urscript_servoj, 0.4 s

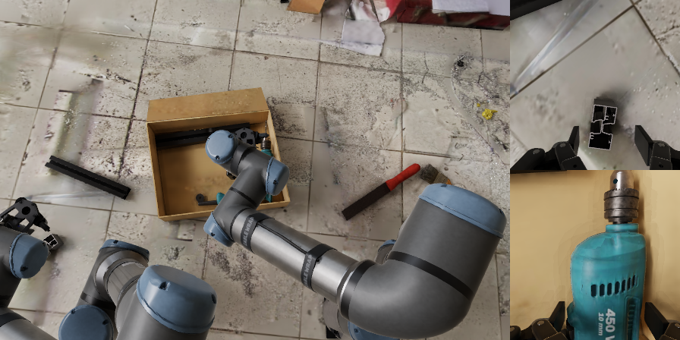R joints -34 -106 -114 -68 80 61, 393 -78 35, -2 -36 -93, -6 -93 36, 87. L joints -19 -62 -145 -63 90 113, 208 522 93, 0 0 -100, -67 -74 0, 65. Camera 151 2 1069, 25 -6 -97, -1 -100 6
servoj([-0.6021, -1.8564, -1.9925, -1.1815, 1.3909, 1.0601]) # right
rq_move(0) # right
servoj([-0.3352, -1.0776, -2.5328, -1.0994, 1.5706, 1.9715]) # left
rq_move(66) # left

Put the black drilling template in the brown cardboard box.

servoj([-0.5869, -1.7507, -1.8509, -1.4308, 1.3954, 1.0747]) # right
rq_move(118) # right
rq_move(64) # left
